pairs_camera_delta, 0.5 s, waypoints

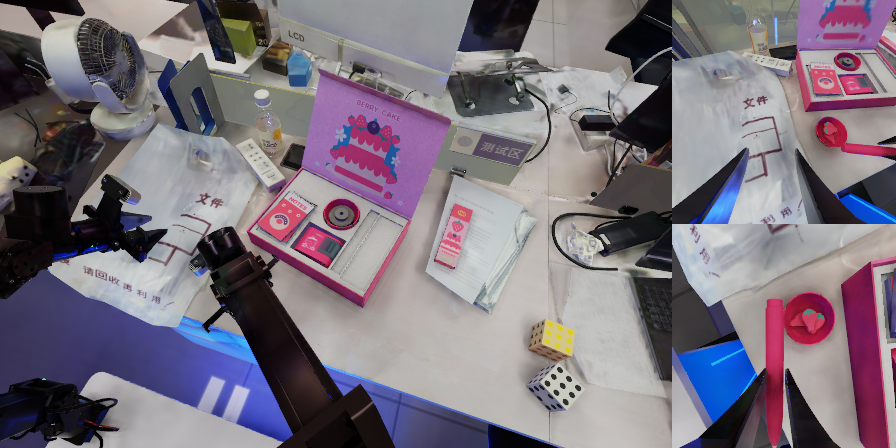R -185 142 687, -26 27 93, 66 -65 38, 18. L -363 3 687, 47 -18 86, 79 52 -33, 47. Camera 756, 0 -52 -85

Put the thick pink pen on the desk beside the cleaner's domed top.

R: position x=-19 y=+32 z=+37 rotation rx=-0.3 ry=-10.7 rz=-16.0 grip=-13 | L: position x=+0 y=+0 z=+0 rotation rx=+0.0 ry=+0.0 rz=+0.1 grip=+1
